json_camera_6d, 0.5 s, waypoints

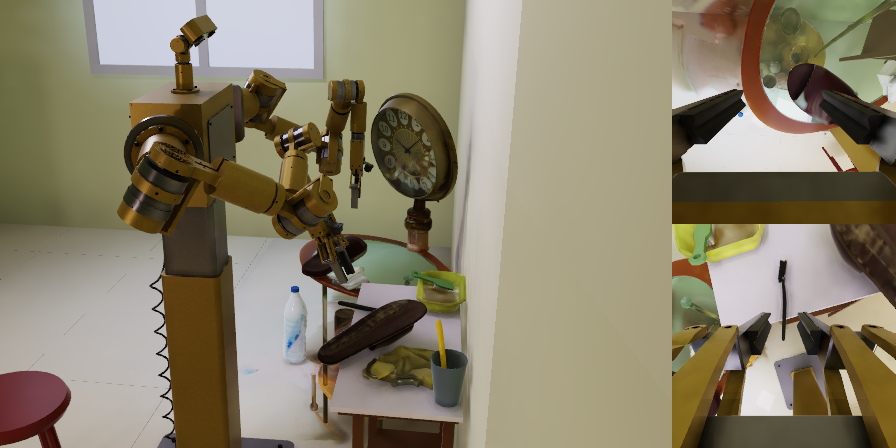R 26 132 1921, 42 88 24, -39 41 -82, 35. L 65 -64 2385, -2 94 35, -11 34 -93, 91. Camera 899, 0 -94 -34
{"right": {"position": [0.026, 0.132, 1.921], "rotation": [0.817, -0.250, -0.519, -0.395, 0.413, -0.821], "gripper": 0.035}, "left": {"position": [0.065, -0.064, 2.385], "rotation": [0.994, 0.057, -0.096, -0.110, 0.344, -0.933], "gripper": 0.091}}

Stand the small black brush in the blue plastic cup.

{"right": {"position": [0.054, 0.208, 1.949], "rotation": [0.817, -0.250, -0.519, -0.395, 0.412, -0.821], "gripper": 0.030}, "left": {"position": [0.062, -0.063, 2.386], "rotation": [0.993, 0.059, -0.098, -0.112, 0.344, -0.932], "gripper": 0.091}}
